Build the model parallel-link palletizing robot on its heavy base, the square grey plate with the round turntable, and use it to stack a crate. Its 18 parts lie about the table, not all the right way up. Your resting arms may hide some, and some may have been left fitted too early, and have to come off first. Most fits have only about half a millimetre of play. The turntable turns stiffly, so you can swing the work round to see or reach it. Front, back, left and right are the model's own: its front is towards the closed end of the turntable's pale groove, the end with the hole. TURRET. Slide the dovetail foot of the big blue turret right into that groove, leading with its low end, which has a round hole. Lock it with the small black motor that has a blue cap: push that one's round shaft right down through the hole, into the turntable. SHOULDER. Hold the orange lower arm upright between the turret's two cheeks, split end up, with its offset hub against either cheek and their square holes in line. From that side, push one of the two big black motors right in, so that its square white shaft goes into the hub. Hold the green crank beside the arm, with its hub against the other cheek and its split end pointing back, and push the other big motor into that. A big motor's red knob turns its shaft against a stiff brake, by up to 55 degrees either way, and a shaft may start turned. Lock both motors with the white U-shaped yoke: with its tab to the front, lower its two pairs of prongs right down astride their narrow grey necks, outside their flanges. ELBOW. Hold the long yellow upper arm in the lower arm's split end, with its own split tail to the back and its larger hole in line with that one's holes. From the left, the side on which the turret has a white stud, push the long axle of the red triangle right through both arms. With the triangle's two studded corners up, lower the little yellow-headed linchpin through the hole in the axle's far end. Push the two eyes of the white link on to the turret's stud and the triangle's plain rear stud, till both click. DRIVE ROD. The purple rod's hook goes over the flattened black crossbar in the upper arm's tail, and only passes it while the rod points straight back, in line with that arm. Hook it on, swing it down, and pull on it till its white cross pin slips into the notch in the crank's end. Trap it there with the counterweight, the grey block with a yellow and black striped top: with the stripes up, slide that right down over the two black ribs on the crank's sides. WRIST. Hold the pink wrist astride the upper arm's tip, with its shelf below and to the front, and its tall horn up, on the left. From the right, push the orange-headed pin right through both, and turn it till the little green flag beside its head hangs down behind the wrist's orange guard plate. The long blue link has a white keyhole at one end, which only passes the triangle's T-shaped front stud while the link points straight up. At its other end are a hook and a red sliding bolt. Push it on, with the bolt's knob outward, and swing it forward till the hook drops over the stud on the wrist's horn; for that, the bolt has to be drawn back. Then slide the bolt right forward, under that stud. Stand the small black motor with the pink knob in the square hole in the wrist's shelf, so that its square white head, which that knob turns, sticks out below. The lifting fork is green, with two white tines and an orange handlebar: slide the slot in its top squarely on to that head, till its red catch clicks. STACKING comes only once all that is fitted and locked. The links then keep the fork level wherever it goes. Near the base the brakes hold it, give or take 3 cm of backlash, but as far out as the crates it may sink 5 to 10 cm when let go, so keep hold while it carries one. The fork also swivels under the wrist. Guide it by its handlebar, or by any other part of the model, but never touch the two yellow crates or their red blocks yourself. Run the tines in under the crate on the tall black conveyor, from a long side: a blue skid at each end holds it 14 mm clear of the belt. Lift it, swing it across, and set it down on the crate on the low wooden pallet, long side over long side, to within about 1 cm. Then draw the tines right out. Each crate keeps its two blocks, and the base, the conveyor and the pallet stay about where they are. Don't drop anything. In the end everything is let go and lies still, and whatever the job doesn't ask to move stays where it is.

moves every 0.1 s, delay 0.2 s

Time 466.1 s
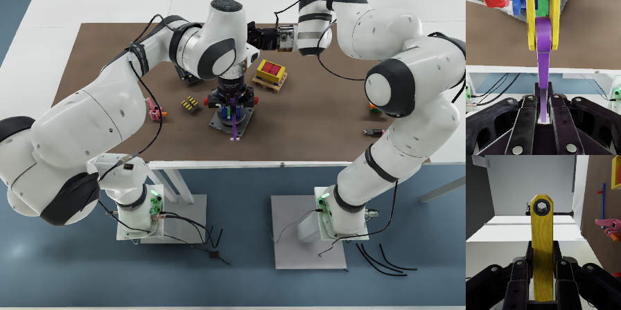C565 R491671440400501499501600499023e594609344 L497681371503600491600497503010e411611291

L489500501504502502490
L491499501
L493498500
L497498500
L499498500
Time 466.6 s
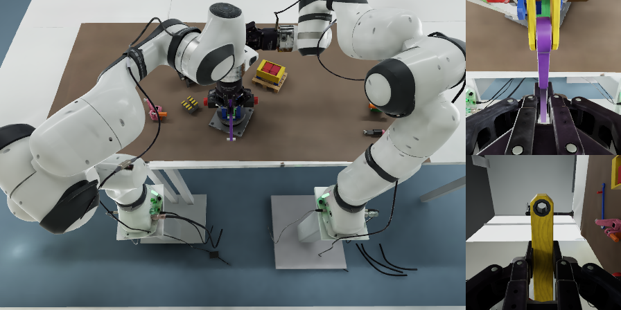C565 R491671440400501499501600499023e594609344 L495682371501600495600499500010e411613288

L501498500
L501498500
L501498500
L501498500
L502498500
L502498500
L502498500
L502499500
L502499500
L502499500
L502499500
L502499500
L502499500
L503499500
L503499500
L503500500
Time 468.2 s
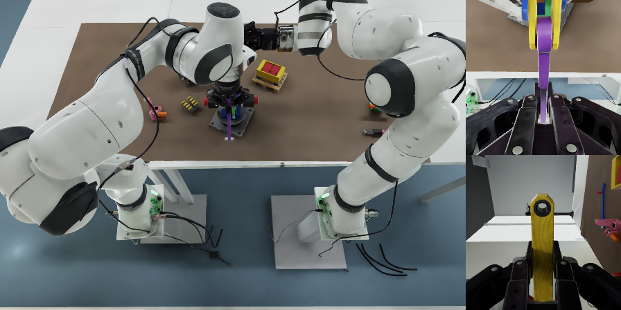C565 R491671440400501499501600499023e594609344 L493682371501600496600499500010e411613287

L502500500
L502500499
hold
R499500499500500500528 L502503501504500500490
R499500499500500500528 L501506502508500500490
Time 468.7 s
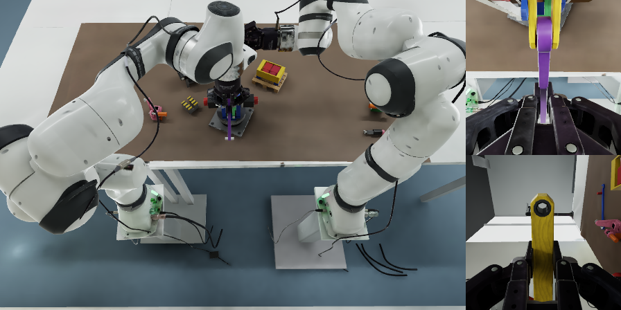C565 R491671441400501499501600499023e594609344 L494681372501600495600499500010e411613288

R506500499500500500528 L501509504513500500490
R512500498500500500518 L500511506516500500490
R521500498500499500505 L496514506519499501490
R528501496 L491516507520499501490
R535501493501498498500 L489516508522499501490
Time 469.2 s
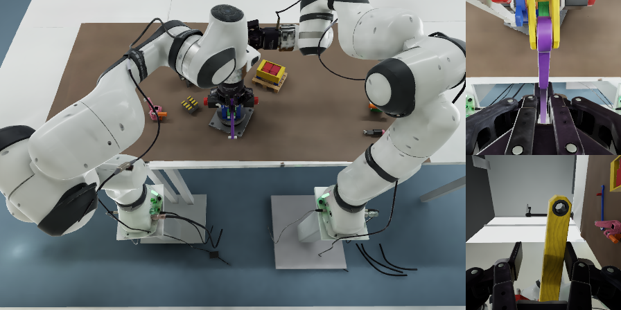C565 R492671442400500500500600499050e594609344 L496682373501600502600499500010e410613286

R540502490502498497500 L488516509522500500490
R544503485507497491500 L488515510523500500490
R546503481512496486500 L488515510522500501490
R548502478515495482500 L488514511522499501490
R548502478517496481500 L488514511522499501490
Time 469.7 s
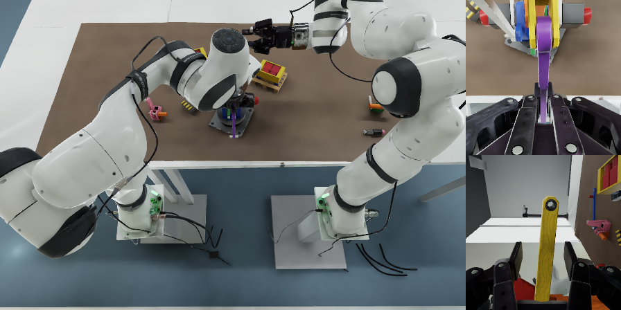C565 R505672442400505500505600503050e598608341 L497685375502598521600498500010e410618277

R548503478517496480500 L488513512522499501490
R547506477518495480500 L488512513522500501490
R547507478517494479500 L487510514522500501490
R547508479517493479500 L487509514522500501490
R548508480516492479500 L487509515522500501490
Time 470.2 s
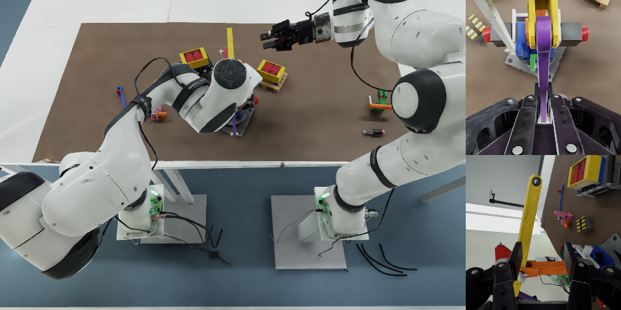C565 R523672437404529499528593524050e604605329 L497688378501591540600499500010e409625268

R548508481516492480500 L487508515522500501490
R548508481516491480500 L487507516523500501490
R549508481516490479500 L487506516523500501490
R549508481515489479500 L488504517523499501490
R549507481514489479500 L488502518523499501490
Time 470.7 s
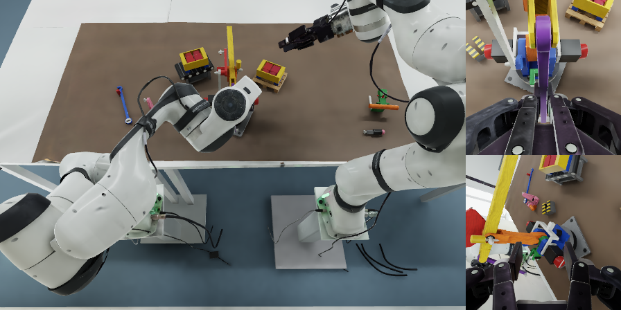C565 R540673432415553499547576546050e608605317 L497691381502582558600499499010e410632261

R548507481513488479500 L488500519523498501490
R548507480512487479500 L488499521522498501490
R549507479511486479500 L487498519518498501490
R549507479510486479500 L487496517514498501490
R549507479509485479500 L487495515511498501490
